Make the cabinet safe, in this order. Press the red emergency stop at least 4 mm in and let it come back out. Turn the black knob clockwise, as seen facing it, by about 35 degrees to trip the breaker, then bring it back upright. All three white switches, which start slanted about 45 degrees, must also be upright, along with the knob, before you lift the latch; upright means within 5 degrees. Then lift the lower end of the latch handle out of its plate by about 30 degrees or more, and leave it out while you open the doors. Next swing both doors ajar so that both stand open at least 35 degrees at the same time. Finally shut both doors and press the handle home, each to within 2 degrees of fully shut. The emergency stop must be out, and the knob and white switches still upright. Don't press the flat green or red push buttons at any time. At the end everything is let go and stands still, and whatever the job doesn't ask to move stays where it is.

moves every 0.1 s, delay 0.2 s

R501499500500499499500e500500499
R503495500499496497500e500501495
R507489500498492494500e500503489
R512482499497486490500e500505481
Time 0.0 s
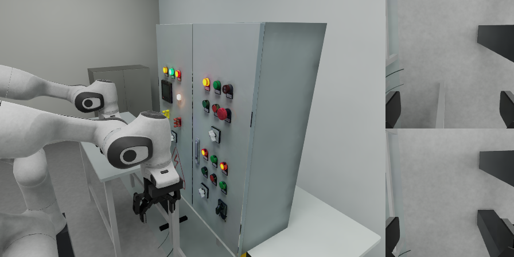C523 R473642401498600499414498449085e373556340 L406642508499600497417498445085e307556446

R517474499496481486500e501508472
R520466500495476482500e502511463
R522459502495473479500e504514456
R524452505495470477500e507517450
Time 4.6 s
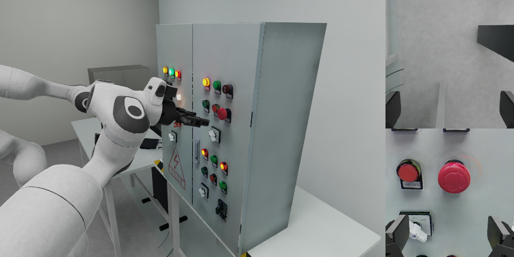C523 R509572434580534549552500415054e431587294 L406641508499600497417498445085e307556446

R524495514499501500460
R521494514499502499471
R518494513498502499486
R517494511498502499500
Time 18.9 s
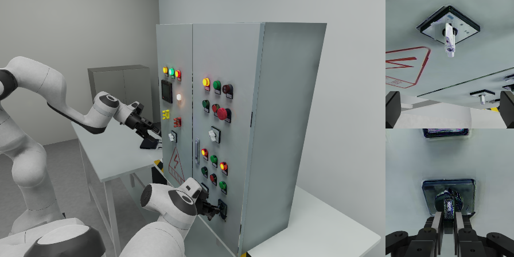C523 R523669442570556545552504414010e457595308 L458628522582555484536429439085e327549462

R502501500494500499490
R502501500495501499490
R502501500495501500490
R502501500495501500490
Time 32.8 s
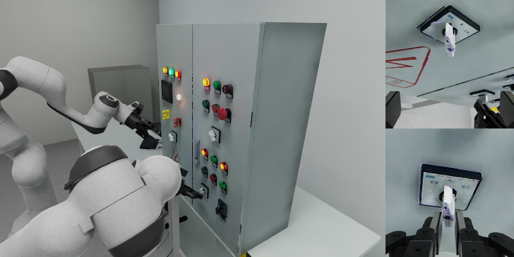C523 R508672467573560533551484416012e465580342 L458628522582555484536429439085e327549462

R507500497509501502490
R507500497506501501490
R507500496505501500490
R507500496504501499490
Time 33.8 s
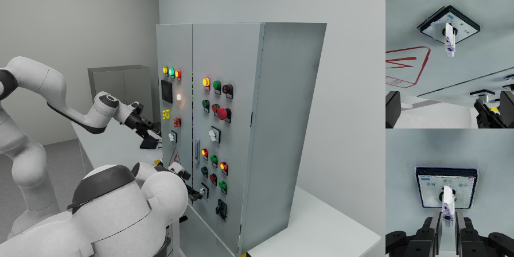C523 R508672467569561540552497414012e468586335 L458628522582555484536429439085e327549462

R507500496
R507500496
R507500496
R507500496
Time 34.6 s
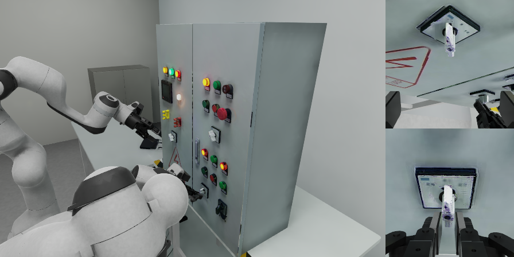C523 R508672468569559542552500414012e468586335 L458628522582555484536429439085e327549462

R506500495499501499540 L501500500500500501471
R498499490499501499540 L500500500500500501473
R486498488499500500533 L500500501500500500489
R472496486499499500521
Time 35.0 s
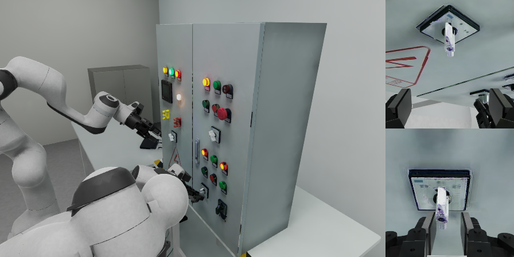C523 R509672466570558541550499414029e468586334 L458628522582555484536429439062e327549462

R461495485499498500509
R459485484496498498500
R462475483492498496500
R470480487491498497500
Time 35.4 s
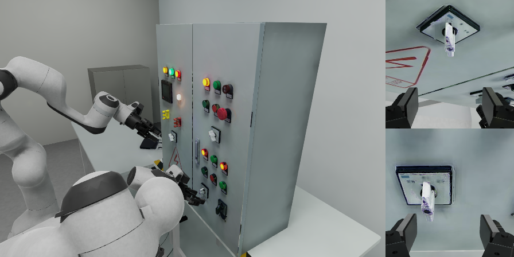C523 R507670461571558541550500413056e465585329 L458628522582555484536429439056e327549462

R479476489487498496500
R486474491484498495500
R490468493482498494500
R490464494481498493500
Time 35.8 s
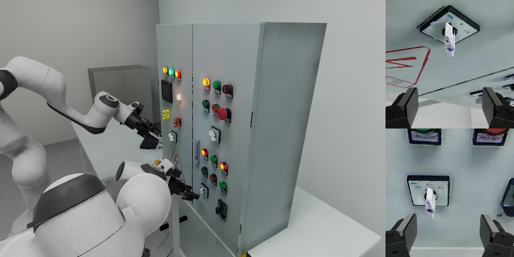C523 R502658457574556538549494413056e458581323 L458628522582555484536429439056e327549462

R490463495480498493500
R491464496480498493500
R492464498480498494500 L505501502
R492464499480498494500 L509501505500499500500
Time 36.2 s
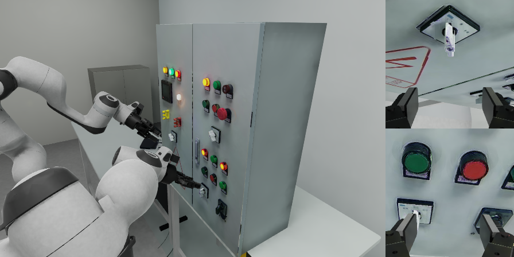C523 R503645454578554532548481415056e453577321 L458628522582555484536429439056e327549462

R492465500481498494500 L513502507
R491464501481498494500 L517502509
R491465501481498495500 L521504510
R491465502481498495500 L523506511
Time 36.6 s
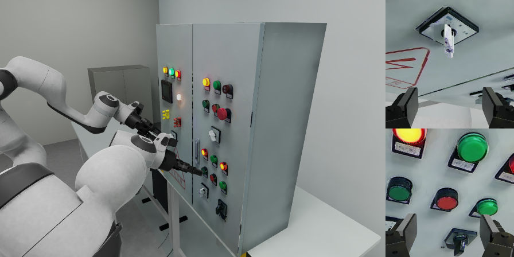C523 R505631452582551524546466418056e448573320 L458628522582555484536429439056e327549462

R491465503481498495500 L525508510
R490465504480498495500 L525509509
R490465505480499495500 L525509508
R491465506480499495500 L525508507
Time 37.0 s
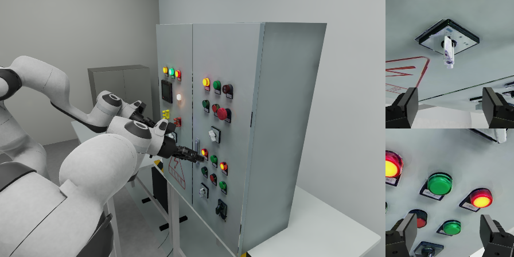C523 R507616449586547518542452423056e444571319 L461628524582555484536429439056e330548463

R492465508481498495500 L526508506
R492471510482498497500 L525507505
R498481515484498498500 L525507505
R502491519486498500500 L525508506
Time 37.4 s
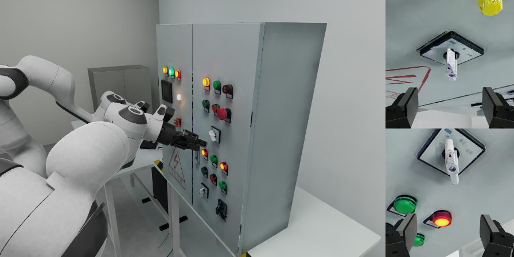C523 R509600446591541510536437431056e441568320 L465629526582555484536429440056e335548466

R501500520489499501500 L523507505
R502508523491499502500 L519507504
R500512526492498503500 L516506502
R498514528493497503500 L514506501
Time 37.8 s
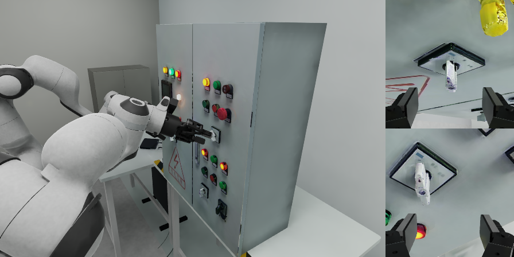C523 R514594445592539507534432435056e440566322 L468629527582555484536429440056e338548467

R495513529494496503500 L512505500
R494512529494495503500 L512505500
R493511529495495503500 L512505500
R494510529495495502500e495486526 L512505500
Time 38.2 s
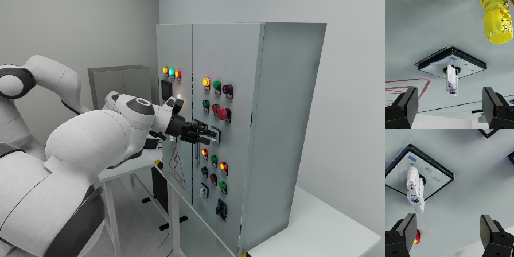C523 R518595446592539504533431435056e440565325 L469630528582555484536429440056e339548468

R495510529495495502500e494486526 L512505500
R495509529495495502500 L512505500
R493507528495496502500 L511505500
R490505527495496501500 L508504501
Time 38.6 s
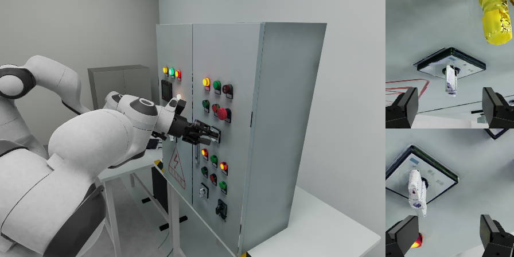C523 R520596447591540505534431436056e440564326 L469630528582555484536429440056e339548468

R489504527496496501500 L504502501
R488504527496496501500
R488504527496495501500 L499498501
R488504527496495502500 L498498501
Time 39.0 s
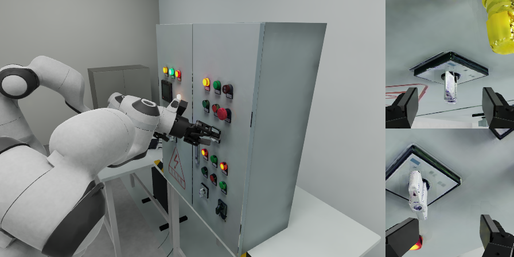C523 R521597447591540504533431436056e440564327 L472631527582556484537429440056e342548469

R488504527496495502500 L497498501
R488503527496495502500 L497498500
R487503527496495502500 L497498500
R487503527496495501500 L497498500
R487503526496495501500 L497498500
R487503527496495502500 L497498500
R487503526496495502500 L497498500
R500500500500500500500 L500500500
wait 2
R492499502
R485499504
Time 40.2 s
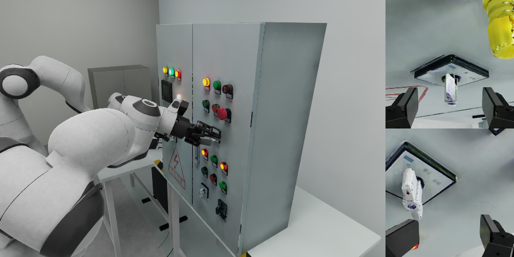C523 R522597445592540503532431435056e439564326 L473631528582555485537429440056e342548469

R482500507499497500500
R481503511499496501500
R481507513498495501500
R481509514498495502500
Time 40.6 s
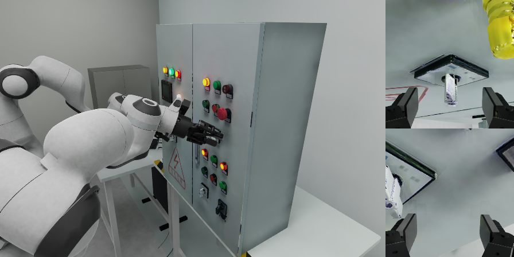C523 R523595443592539501530431434056e438564325 L473631528582555485537429440056e342548469

R481510514498495502500
R481510514498495502500
R472504509497494502500e501504493
R455491499496491503500e496511476
R447485493496489503500e493515467
R452492495496490504500e495514471
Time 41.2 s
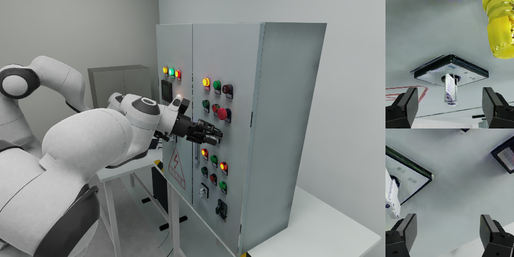C523 R522593442592538501529431434056e438564324 L473631528582555485537429440056e342548469

R464504499496492505500
R474515505496493506500
R478520510495494507500
R479519513495495506500
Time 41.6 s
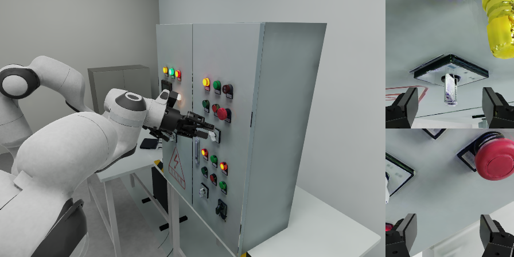C523 R515585438593535505530430435056e435567317 L473631528582555485537429440056e342548469

R480518514495495506500
R480518514495495506500
R480517514495495506500
R480517514495495506500
R480517514495495506500
R480517514495495506500
R480517514495495506500
R482514514496495505500
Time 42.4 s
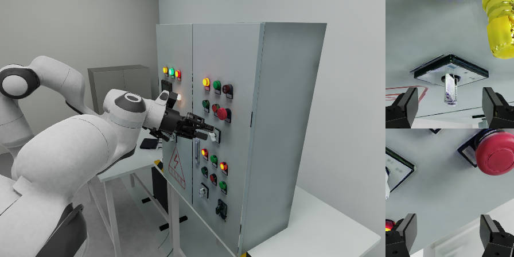C523 R514587437593537506532430436056e435568316 L473631528582555485537429440056e342548469

R487509511498496503500
R493505507
R497502503
R499502502
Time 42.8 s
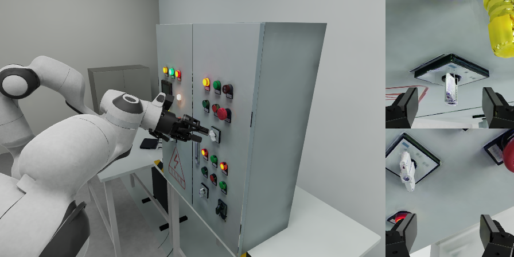C523 R510590440591540508536429439056e436568316 L472631528582555485537429440056e342548469

R499501502
R499501502
R499501502
R499501502
R499501502
R499501502
R499501502
R499500502
hold
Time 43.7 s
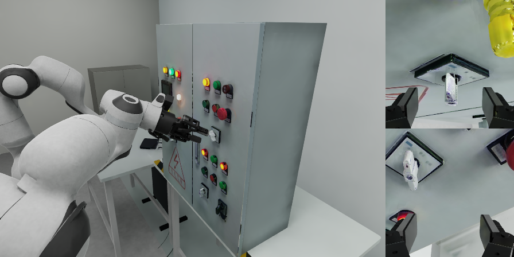C523 R510590440591541508537429440056e436568316 L472631528582555485537429440056e342548469

hold
hold
hold
hold
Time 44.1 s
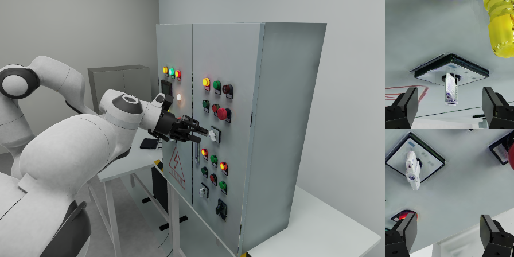C523 R509591441591541508537429440056e436568317 L472631528582555485537429440056e342548469

R499502507
R497505513
R495507518
R495509522
R498510523
R502510524500504498500
R509508522500504498500
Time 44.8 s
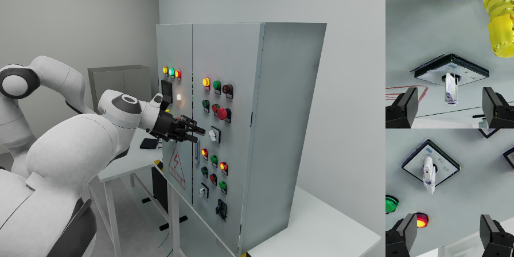C523 R507592445590542511540430441056e438567318 L472631528582555485537429440056e342548469

R514507520500505497500
R518504517500504497500
R521502514501504497500
R517500511501504497500
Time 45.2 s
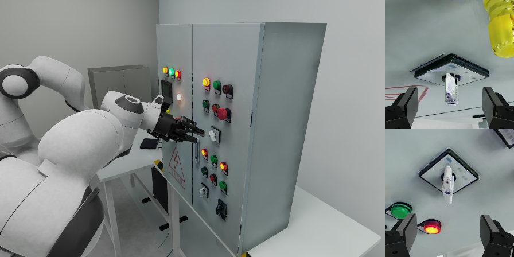C523 R508595450589543511541430442056e439565324 L472631528582555485537429440056e342548469

R517500510501504497500
R515499509501504496500
R515500509501503496500
R513499508501503496500
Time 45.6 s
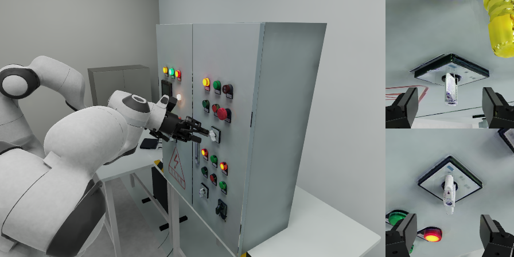C523 R511596452589544510541430441056e440564326 L472631528582555485537429440056e342548469

R513499508501503495500
R514498509501503495500
R515498509501503495500
R514498509500503495500
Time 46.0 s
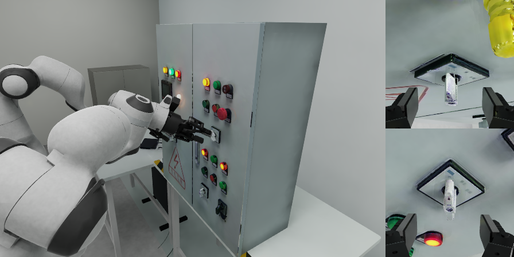C523 R513597453589545510542431441056e440564328 L472631528582555485537429440056e342548469

R511497507500503494500
R509496506500503494500
R507496506500503494500
R507496505501503494500
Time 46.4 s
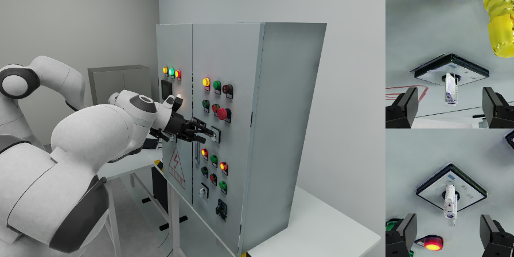C523 R515597454589545510542431441056e440563329 L472631528582555485537429440056e342548469

R507496505501503494500
R507496504501503494500
R508496504501503494500
R507496504501503494500
R508496504501503494500
R507496504501503494500
R507496504501503494500
R507496504501503494500
R507496504501503494500
R509497506501503494460 L500499500500500500460
R511497507500502495460 L500499501500499501460
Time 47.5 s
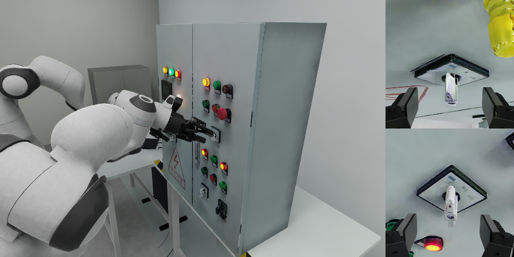C523 R515597454589545510541431440056e440562330 L472631528582555485537429440056e342548469

R510498507500501496460 L500499501500499501460
R509497506500501496460 L500499501500499501462
R506497504500501497475 L500499500499499500478
R503498503500500497487 L499499501499499501487
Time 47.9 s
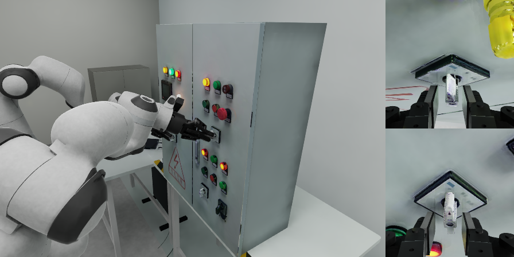C523 R517597455590543509539430440019e439561332 L473631528582556485537430439018e342548469

R503498503504500500487 L500499502503499503488
R502498503507500502487 L501499503506499505488
R502498503513500506490 L501499503512499509490
R502499503518500510490 L501499503516499512490
R502499503522499513490 L501499503518499513490
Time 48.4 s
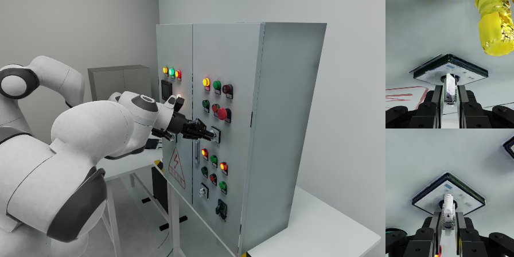C523 R517597455590543508538432437013e439561332 L473631528581557487538432437013e342548469

R502499503525498515490 L501499503519499514490
R502498503526497515490 L501499503519499514490
R502498503526497516490 L501499503519499513490
R502498503526498515490 L501499503519498513490
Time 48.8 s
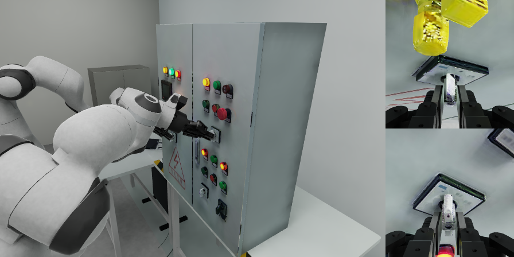C523 R517597455586549515543447427013e441564328 L473631528573568499545451425013e341548466

R502498503526498515490 L501499502519498513490
R502498503526498515490 L501499502519498512490
R502498503526498515490 L501499502518498512490
R502498503522498513490 L501499502515498510490
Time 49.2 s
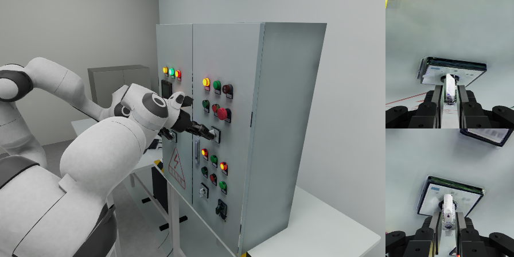C523 R517597455579555527548471417013e446571321 L473631528563576515550474417013e342548464

R502498502518498510490 L501499502512498508490
R502498502513498508490 L501499502508498505490
R501498501510498505490 L500499501506498503490
R501498501507498504490 L500499501503498502490
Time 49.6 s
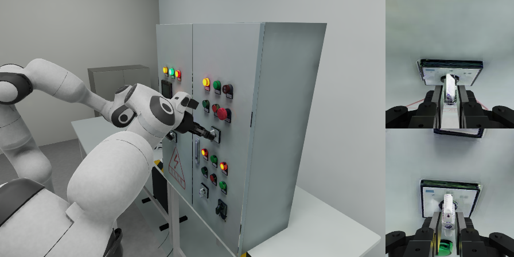C523 R517597455572558538551493414013e449577316 L473631528555579527552493415013e343548460

R501498501505499503490
R501498501504499502490
R501498501504499502490
R501498501504499502490
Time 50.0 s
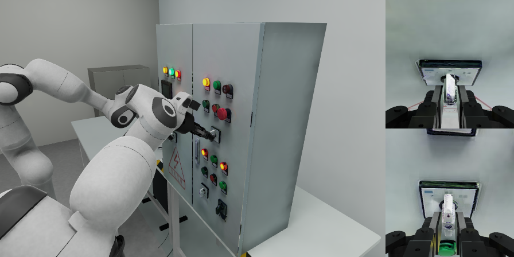C523 R517597455571558540551497414013e450579315 L473631528554579529552496415013e344548459

R501498501504499502490
R502498501504499502490
R501498501504499502490
R501498501504499502490
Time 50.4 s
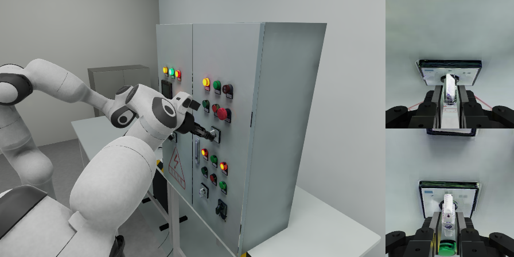C523 R517597455571558540551497414013e450579315 L473631528554579530552497415013e344548459

R501498501504499502490
R501498501504499502490
R501498501504499502490
R501498501504499502490
R501498501504499502490
R501498501504499502532
